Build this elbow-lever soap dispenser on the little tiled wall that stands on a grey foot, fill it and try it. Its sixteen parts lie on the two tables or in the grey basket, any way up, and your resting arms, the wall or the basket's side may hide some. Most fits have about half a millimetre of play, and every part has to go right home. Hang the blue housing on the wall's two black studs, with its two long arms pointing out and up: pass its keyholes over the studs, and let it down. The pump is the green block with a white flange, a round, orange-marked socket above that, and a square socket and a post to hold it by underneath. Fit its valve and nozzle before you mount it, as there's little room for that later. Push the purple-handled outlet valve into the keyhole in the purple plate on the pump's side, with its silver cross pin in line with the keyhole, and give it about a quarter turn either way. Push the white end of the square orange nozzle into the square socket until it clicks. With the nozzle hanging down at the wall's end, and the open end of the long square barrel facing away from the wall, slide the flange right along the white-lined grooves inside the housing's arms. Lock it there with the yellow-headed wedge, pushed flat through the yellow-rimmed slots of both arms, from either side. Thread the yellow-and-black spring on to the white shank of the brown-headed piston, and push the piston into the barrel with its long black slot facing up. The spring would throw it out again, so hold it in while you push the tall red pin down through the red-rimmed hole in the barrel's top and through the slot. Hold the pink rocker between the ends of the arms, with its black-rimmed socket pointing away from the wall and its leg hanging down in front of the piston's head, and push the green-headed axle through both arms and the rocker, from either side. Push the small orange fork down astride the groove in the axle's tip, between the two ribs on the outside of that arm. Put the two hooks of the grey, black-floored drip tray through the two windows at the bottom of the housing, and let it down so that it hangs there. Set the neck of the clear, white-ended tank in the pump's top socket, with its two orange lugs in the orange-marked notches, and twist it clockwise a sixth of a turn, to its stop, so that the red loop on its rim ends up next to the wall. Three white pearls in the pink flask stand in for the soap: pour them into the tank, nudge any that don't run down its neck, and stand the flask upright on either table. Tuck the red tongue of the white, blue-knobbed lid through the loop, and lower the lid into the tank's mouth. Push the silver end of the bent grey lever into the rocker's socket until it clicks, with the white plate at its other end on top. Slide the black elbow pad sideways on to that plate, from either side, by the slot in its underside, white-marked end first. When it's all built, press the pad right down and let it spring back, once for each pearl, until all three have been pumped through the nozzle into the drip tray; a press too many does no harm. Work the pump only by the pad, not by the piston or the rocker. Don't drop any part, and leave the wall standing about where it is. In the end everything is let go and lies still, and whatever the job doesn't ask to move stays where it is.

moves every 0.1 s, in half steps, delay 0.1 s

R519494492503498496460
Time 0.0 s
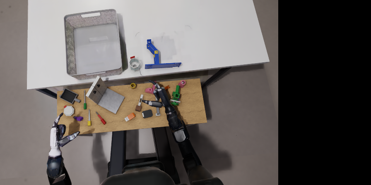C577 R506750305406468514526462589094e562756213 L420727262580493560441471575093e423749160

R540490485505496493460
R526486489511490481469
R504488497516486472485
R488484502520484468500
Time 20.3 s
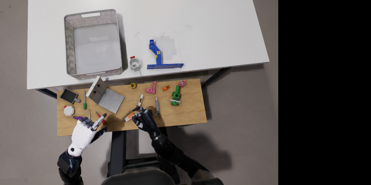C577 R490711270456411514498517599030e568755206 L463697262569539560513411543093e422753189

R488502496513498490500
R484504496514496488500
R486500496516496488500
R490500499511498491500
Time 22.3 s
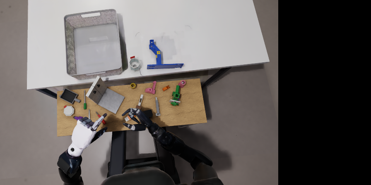C577 R480717265428436472488472595030e572753218 L463697262569539560513411543093e422753189

R488520500531496478500
R488522500531494478500
R491522505533494478500
R493524507533496476500
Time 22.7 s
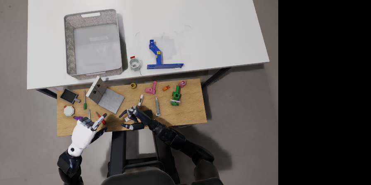C577 R477722265420456459480454587030e574751224 L463697262569539560513411543093e422753189

R494526511533496476500
R496526512531494476500
R500526516531496476500
R504526519533496476500
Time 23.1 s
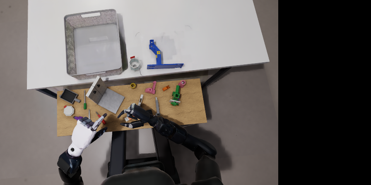C577 R475728266416480449469441575030e576748232 L463697262569539560513411543093e422753189

R505528521533496476500
R507530523533496476500
R508528527533496476500
R510528530533496476500
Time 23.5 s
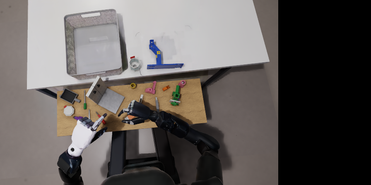C577 R476736270416506446457432559030e579743239 L463697262569539560513411543093e422753189

R516526534533496476500e525456556
R517526537531496476500e526452558
R523520552535500477500
R525516554535500477500
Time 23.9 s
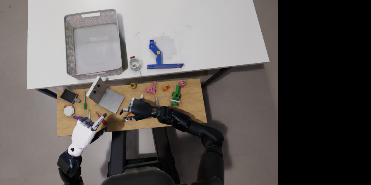C577 R478742274420529447445430545030e582738246 L463697262569539560513411543093e422753189

R526518550533498476500
R528520550533498476500e521444551
R531518555531500476500e523438554
R537506570535502477500
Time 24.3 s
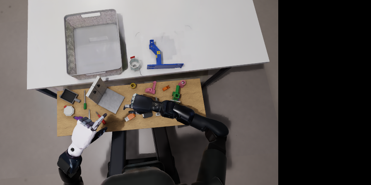C577 R482749280429552454432433529030e585731253 L463697262569539560513411543093e422753189

R538498576535502477500
R538504566534500474500
R540504566534500474500e514436542
R543502568531500476500e514432542
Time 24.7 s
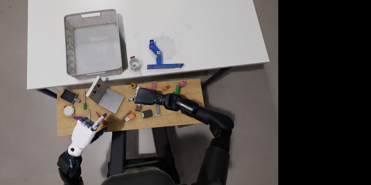C577 R490754293442575469419442513030e588721261 L463697262569539560513411543093e422753189

R547484583535504477500
R547476585535504479500
R530486550520502485500
R530488548518502484500e507452523
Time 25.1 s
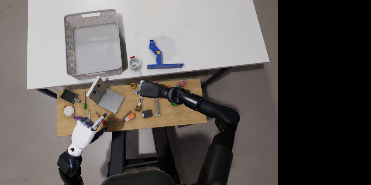C577 R497753305452586485412452504030e589712266 L463697262569539560513411543093e422753189

R539490556525500481500e507444525
R531474557524502487500
R532466563524504487500
R541476558524502483500
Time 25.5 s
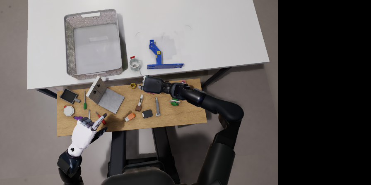C577 R503753313462593497407462499030e590705269 L463697262569539560513411543093e422753189

R536482549520502485500
R539478552520504485500e506452515
R543476554523504481500e504448517
R534460559522504487500
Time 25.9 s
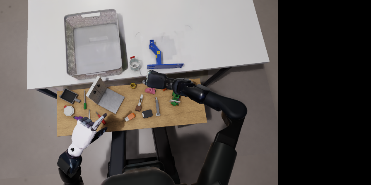C577 R512754322477597511403477495030e591698271 L463697262569539560513411543093e422753189

R536452561524504487500
R545464558524504483500
R543468552520504485500
R543464552520506485500
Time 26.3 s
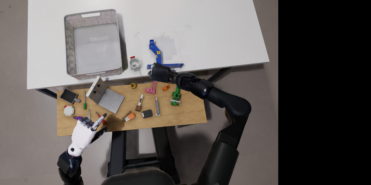C577 R519747333486596526401487495030e592692273 L463697262569539560513411543093e422753189

R542464548520504485500e503458508
R535468541516504486500e501460508
R525460540515502492500
R519462535515502494500
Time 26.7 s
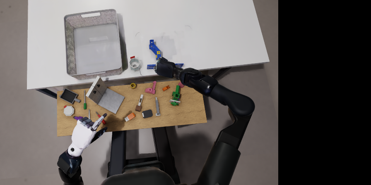C577 R526745339496594535400498496030e592687273 L463697262569539560513411543093e422753189

R519476525511502493500
R516484518507502495500
R510494515
R505502511
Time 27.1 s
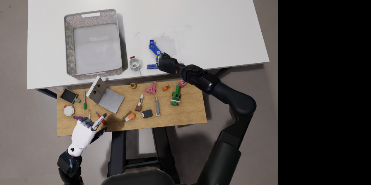C577 R529741344501591541400502498030e592685274 L463697262569539560513411543093e422753189

R501510508
R495512505
R495514505e487500506
R496512501e489498507
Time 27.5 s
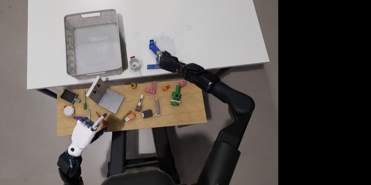C577 R530744346502591541400503498030e591686274 L463697262569539560513411543093e422753189

R492498503
R489488505
R494492501
R496494501
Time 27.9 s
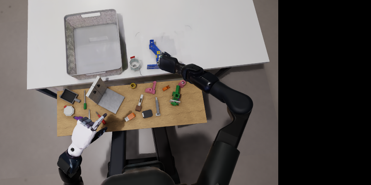C577 R530745346502591541400503498030e590686275 L463697262569539560513411543093e422753189

R496494501
R498496502
hold
hold
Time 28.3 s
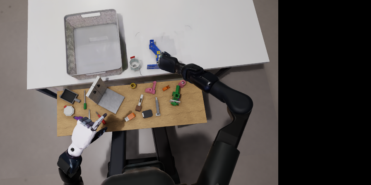C577 R529744346501591541400502498030e590686275 L463697262569539560513411543093e422753189

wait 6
R499512504
R499520508
R499526508
R499526504
R500522502
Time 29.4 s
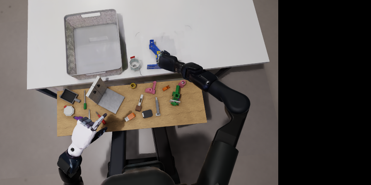C577 R529746348500591542400501498030e588687276 L463697262569539560513411543093e422753189

R500520500
R500520502
R502524502498498498500
R502522502
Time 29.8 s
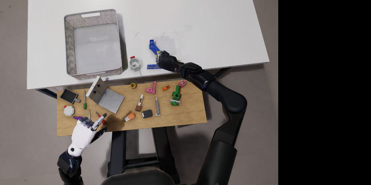C577 R529748350500591542400501498030e587689276 L463697262569539560513411543093e422753189

R500516500
R501512496
R501512494
R503512494
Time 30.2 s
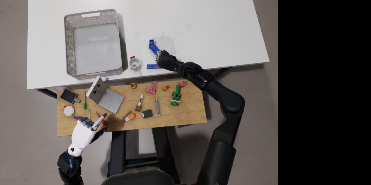C577 R529749350500591542400501498030e586690276 L463697262569539560513411543093e422753189

R503512494
R503512494
R503512494
R503512494
R501510494
R501510494
R503510494
R503508496
R503508496
R503508496
R501508494
R501508494
R503508496
R503508496
R503508496
R504508497
R503508496498500498467 L482498498
R503508496498500498467 L464494497
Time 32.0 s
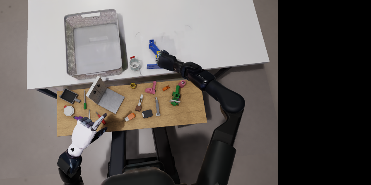C577 R528749350500591542400501497011e586690276 L463696261570539560513410543093e421753189

R499476496498502502494 L488500502
R492436497497502506500 L524508503
R475422491496498516500 L528504500
R464414495497500524500 L514500498
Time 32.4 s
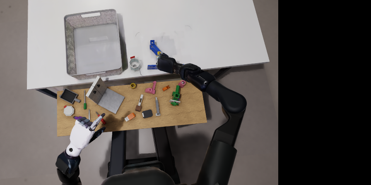C577 R527749346499593536400500497000e587689276 L462697261569539561514411543093e420752188

R465428493497500522500
R478452499500500512500
R482458500500500512500
R480456497498500514500e502474502
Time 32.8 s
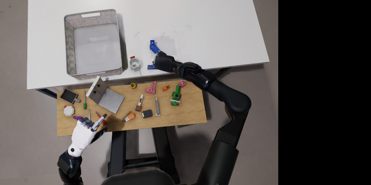C577 R521740343488594532401488497000e589685276 L463697261569539561513410542093e422753189

R480456497498500514500e499472504
R481450506502500512500
R481450508505500511500
R485460506503500508500
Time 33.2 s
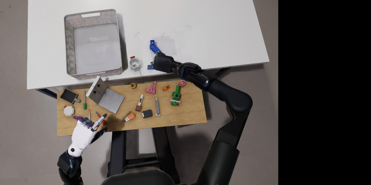C577 R518737341482594528402483497000e589683276 L463697261569539561513410543093e422753189

R485464504503500510500
R487462504503500510500
R488466502503500508500
R491468507503502506500
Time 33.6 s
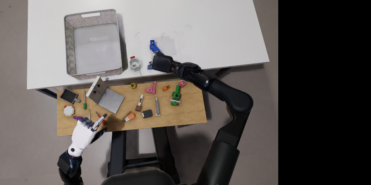C577 R516735339479594526402479496000e589683276 L463697261569539561513410543093e422753189

R493472509503502506500
R496472512505502505500
R497474510505502505500e498482502
R499474510503502504500
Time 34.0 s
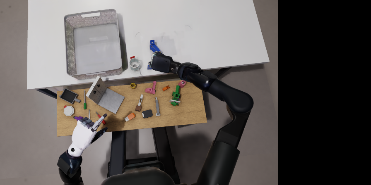C577 R516735339478594526403478497000e589682276 L463697261569539561513410543093e422753189

R494468513505500505500
R494464515507500505500
R499484508
R502494502
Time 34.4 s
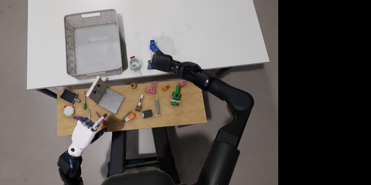C577 R515732340476593527403476496000e589681276 L463697261569539561513410543093e422753189

R500496502
R500496502
hold
hold
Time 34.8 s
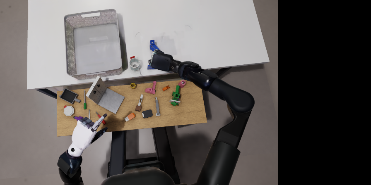C577 R515731340476593528403476496000e589680276 L463697261569539561513410543093e422753189

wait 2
R484480486495498509500
R465460473487496520500
R462456471489496521500
R464460465487494520500
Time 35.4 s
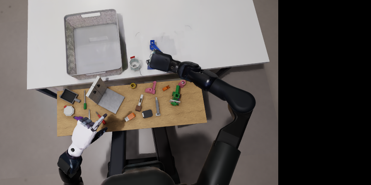C577 R510725337465591522406465497000e589680276 L463697261569539561513410543093e422753189

R461462458485494522500
R468468465487494518500
R467476459483492518500
R462476452479492521500
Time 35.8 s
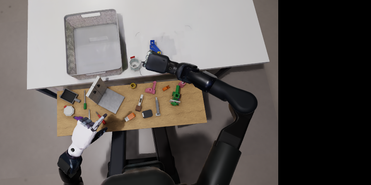C577 R502717330451587511413451498000e590679276 L463697261569539561513410543093e422753189

R471484462486494516500
R471494458482492516500
R465492447475492523500
R475496462484494514500
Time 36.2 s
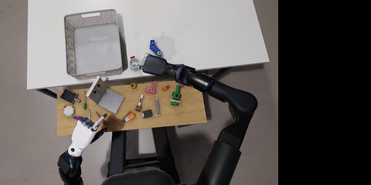C577 R496712322438579498421438502000e590681275 L463697261569539561513410543093e422753189

R473504458482492514500e496508501
R467496449475492521500
R459492442472490525500
R462496440470490524500
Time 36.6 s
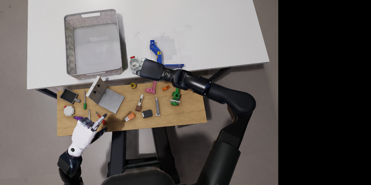C577 R491710315430570486429430508000e590683275 L463697261569539561513410543093e422753189

R466506441467490522500
R468510441467490522500
R469508443467490522500
R471510444467490522500
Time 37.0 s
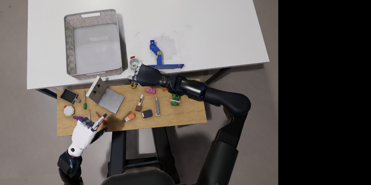C577 R484709304420551468441422522000e588690275 L463697261569539561513410543093e422753189

R473510446467492522500
R475512446465492521500
R479512449465494521500
R480512451465494521500
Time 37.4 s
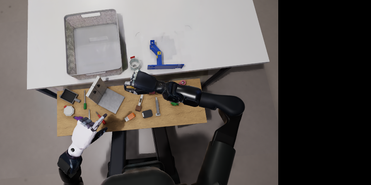C577 R480708296416532457451420536000e587697274 L463697261569539561513410543093e422753189

R482510455465494519500
R484508457465494521500
R486504458465494521500
R488504458463494521500
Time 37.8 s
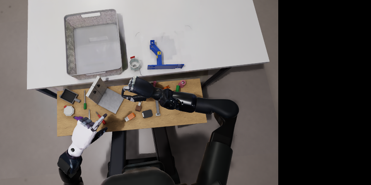C577 R477708289414506450463425555000e585706271 L463697261569539561513410543093e422753189

R491502462465496523500e490562472
R493502465467496524500e490566468
R493508463463496521500
R495506465463496521500
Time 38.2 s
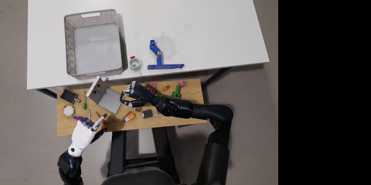C577 R476707284415484450472433569000e583714268 L463697261569539561513410543093e422753189

R498500469465496523500
R500498472465498523500
R501498474465498523500e486564454
R501498476465498523500e485566448
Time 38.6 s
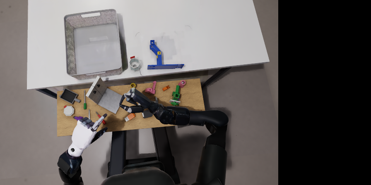C577 R477705280420457457482449584000e581724261 L463697261569539561513410543093e422753189

R503510474463498521500
R504508472463498523500
R509500481465502523500
R510498483467502524500e482558437
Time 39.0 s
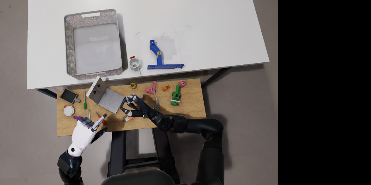C577 R477705277427440468487466593000e579733254 L463697261569539561513410543093e422753189

R512498484466502526500e481560429
R511510479462500525500
R513510482463500523500
R518502488464502525500
